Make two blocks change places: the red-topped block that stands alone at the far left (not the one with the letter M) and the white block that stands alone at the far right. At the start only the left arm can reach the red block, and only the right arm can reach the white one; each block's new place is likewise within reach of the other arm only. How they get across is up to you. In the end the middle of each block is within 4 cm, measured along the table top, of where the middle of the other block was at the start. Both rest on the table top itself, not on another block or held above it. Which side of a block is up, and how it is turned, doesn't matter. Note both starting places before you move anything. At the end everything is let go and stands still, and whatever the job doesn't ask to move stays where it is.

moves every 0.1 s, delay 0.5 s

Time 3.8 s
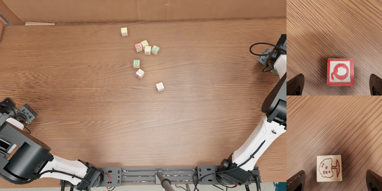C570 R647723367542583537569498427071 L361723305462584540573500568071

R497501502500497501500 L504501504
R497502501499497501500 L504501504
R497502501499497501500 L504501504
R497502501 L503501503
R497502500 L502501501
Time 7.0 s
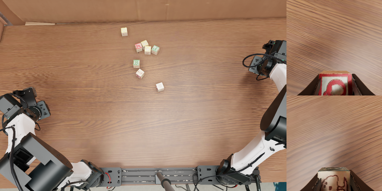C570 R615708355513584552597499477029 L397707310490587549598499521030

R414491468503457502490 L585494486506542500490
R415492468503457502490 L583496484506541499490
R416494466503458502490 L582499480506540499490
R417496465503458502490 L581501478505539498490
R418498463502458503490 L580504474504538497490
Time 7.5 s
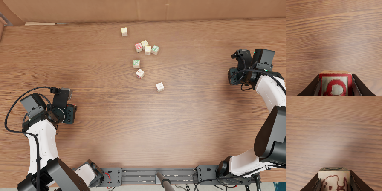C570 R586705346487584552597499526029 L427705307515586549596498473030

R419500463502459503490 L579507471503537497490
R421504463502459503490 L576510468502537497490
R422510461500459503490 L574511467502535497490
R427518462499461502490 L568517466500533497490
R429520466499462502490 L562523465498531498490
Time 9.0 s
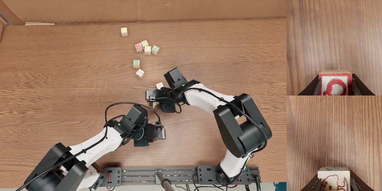C570 R507722319444583502500498600029 L506722283556583502501502400030

R498503488496499501490 L499501495
R498503488496499501490 L499501495
R498502490497499501490 L499501496
R498501493 L499501496
R499500497 L499501496
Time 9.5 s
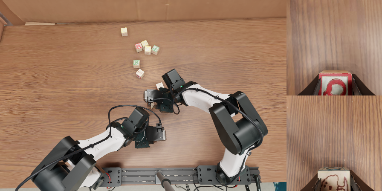C570 R506724319444583502499497600029 L505725282554584502503500400030

L499500496
L499500496
L499500497
L499500498
hold
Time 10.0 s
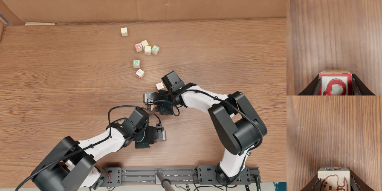C570 R505725316443582499498500600029 L505725282555583502503501400030

hold
R500499500500500500521 L500500499500500500521
R500499500500500500521 L500500500500500500521
R500499500500500500518 L500500500500500500518
L504496505
L504496506
L504496506
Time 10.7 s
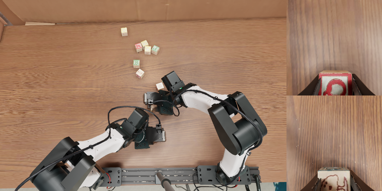C570 R505725316443582499498500600031 L505725281555583501502500400031

R506491500500500500521 L498488506502500498521
R511482499500500500521 L492479506502500498521
R525468493501500500510 L479465514502500498510
R536454490504499502500 L470455526504501497500
R541452474506499503500 L468454547507503495500
R540457458507497503500 L469457561509505494500
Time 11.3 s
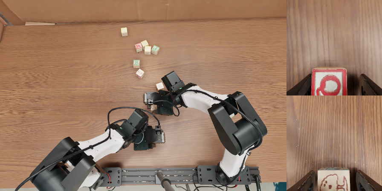C570 R506725315444583497498503600064 L503725279553585499502497400065

R526471443505497502500 L481469570508507495500
R513481440505497502500 L492481570507509496500
R497494450503498501500 L508493558505508497500
R487502458 L516500546504506498500
R485508477499503498500 L519504527502504498500
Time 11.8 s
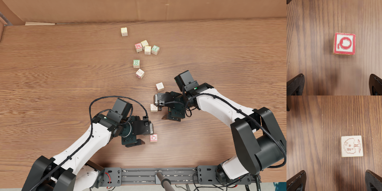C570 R519711305444583497500504600069 L489712290553585500510494401070

R488509490499505498500 L518506517501502499500
R495506500500506498500 L513504507
R500504502500505497500 L507501505
R503504502500504497500 L503500505
R502502503501502498500 L502500506
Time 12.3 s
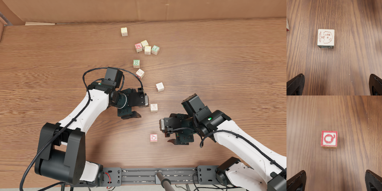C570 R518708283442581496493500600069 L490709313555584502504500400070

R502502503 L502500506
R502502503 L502500506
R502502502 L502500504
R502501502 L501500502
R501501501
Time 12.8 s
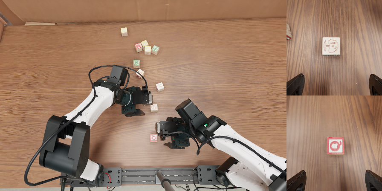C570 R516708282442581498497501600069 L493710313555583501503499400070

hold
hold
hold
R493507500 L507506501
R485514500 L514513503
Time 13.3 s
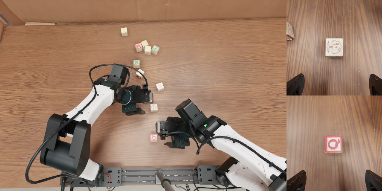C570 R517709283443582499498500600069 L493710314555583501503499400070

R479527497 L521525501
R477535496497501498500 L523533498
R481535495496502497500 L519535494497498502500
R486531496496503496500 L512536490495497503500
R490522497497503497500 L504530489494497504500
R493516498498502498500 L499525490495497504500
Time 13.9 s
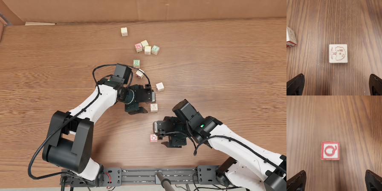C570 R512712284441581501496497600069 L499712317557582503501503400070

R497509499 L496517491496498504500
R499505499 L494513491497498504500
R500502499 L492511491497498504500
R500502499 L492510492498499504500
R500502499 L492510492498499504500
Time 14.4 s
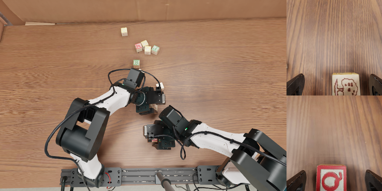C570 R504724283443582499497499600069 L508722318558581503502502400070

R500502499 L492510491498499504500
L494508493498499503500
L496504496
L498501499
hold
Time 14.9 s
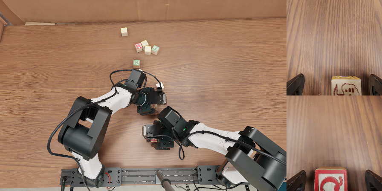C570 R504725283443582499497499600069 L507723317557582502502501400070

hold
hold
R500500500500500500460 L500500500500500500460
R500500500500500500460 L500500500500500500460
R500500500500500500460 L500500500500500500460
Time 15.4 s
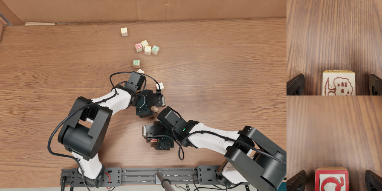C570 R504725283443582499498500600069 L506725316555583502503500400070

R500500500500500500470 L500500500500500500469
R500500500500500500471 L500500500500500500472
R500500500500500500471 L500500500500500500472
R500500500500500500471 L500500500500500500472
R502490501 L498491500
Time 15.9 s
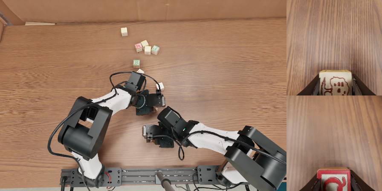C570 R504725283444582499498500600029 L506725316555583502503500400029

R504480503 L496482500
R516465513501504501490 L484469501501496499490
R523452525503507503490 L475456506504492498490
R533446542507512507490 L457451510507485497490
R541449548508513508490 L443455508506479498490
R551459548507514506490 L433466504503476499490
R553465548507512505490 L431473503503475499490
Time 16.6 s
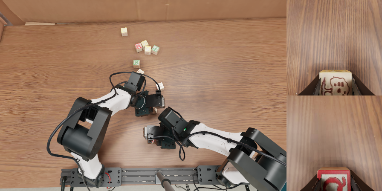C570 R509724280449586495499505600029 L504724312553585497503494400029

R555468549508511505490 L429479502503476499490
R556470550509511505490 L429482500503476499490
R558476549508511504490 L429484500504477500490
R560481548507511503490 L431486500504479500490
R561484547506511502490 L431487499505480500490
